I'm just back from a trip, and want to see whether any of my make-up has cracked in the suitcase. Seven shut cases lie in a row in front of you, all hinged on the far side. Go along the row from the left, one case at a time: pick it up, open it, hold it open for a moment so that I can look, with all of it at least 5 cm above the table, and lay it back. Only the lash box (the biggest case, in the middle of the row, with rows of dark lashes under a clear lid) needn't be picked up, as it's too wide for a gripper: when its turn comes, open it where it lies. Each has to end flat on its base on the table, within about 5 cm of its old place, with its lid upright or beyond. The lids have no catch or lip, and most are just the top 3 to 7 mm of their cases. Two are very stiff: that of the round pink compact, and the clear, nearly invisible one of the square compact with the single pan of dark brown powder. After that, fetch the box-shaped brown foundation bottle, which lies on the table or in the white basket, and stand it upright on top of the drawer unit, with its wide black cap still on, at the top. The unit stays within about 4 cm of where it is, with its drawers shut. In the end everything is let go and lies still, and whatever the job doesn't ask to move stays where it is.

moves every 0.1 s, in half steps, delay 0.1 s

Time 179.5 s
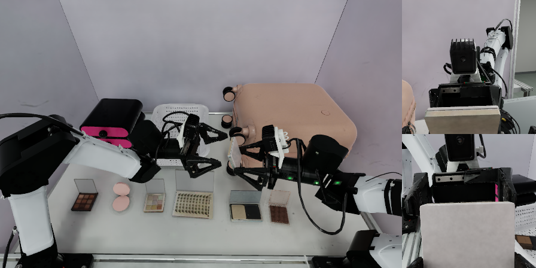C542 R521602337404500528528505596069 L514592339593475474473501404091

R488454499512502521490
R488458499512502519490
R488462497510502517490
R489458495510502519490
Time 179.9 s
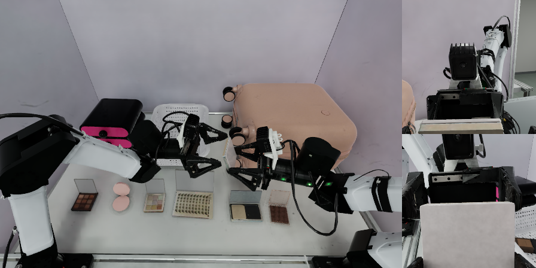C542 R519603338404499528528504596069 L514592339593475474473501404091

R489458495510500519490
R492460497510500517490
R494460497510500517490
R493458495510500517490
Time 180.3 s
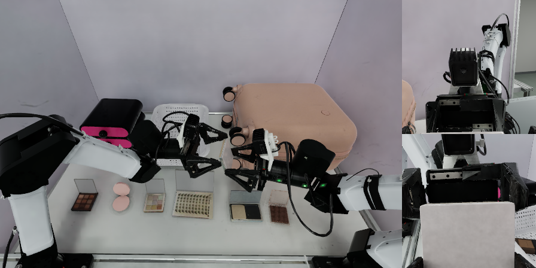C542 R517605339404498529529504596069 L514592339593475474473501404091

R493456493510500517490
R495456492510500517490
R499452494510500517490
R501452494510500517490
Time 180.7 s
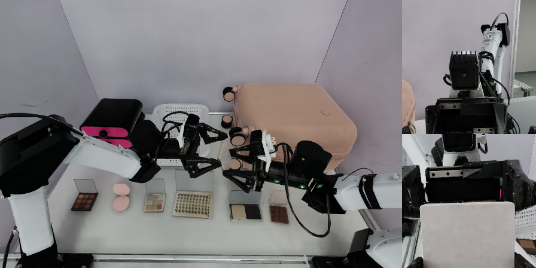C542 R515606339404498529528504596069 L514592339593475474473501404091

R501452494510500515490
R501452494510500515490
R501456494508500515490
R504460496507500513490
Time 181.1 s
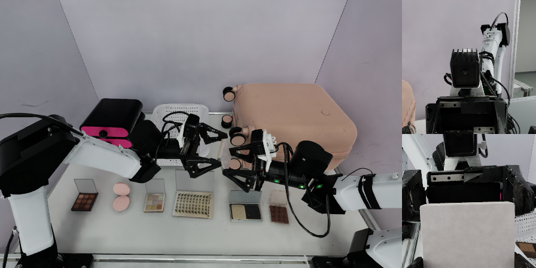C542 R515604339404495529528503596069 L514592339593475474473501404091

R504468496505500510490
R504478498503500506490
R502490500
hold
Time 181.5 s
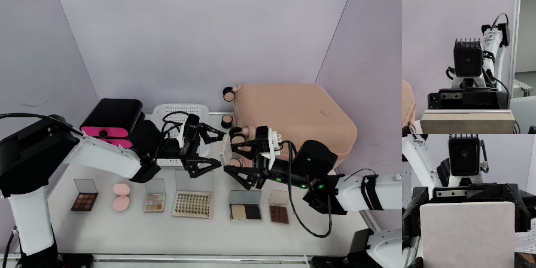C542 R516599338405490528528502596069 L514592339593475474473501404091

R498504502
R498504502
R498504502
R498504502
R498504502
R498504502
R498504502
R498504502
R498502502
hold
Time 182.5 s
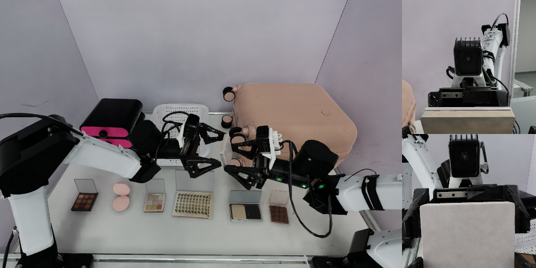C542 R516599338405489528528502596069 L514592339593475474473501404091

hold
hold
hold
hold
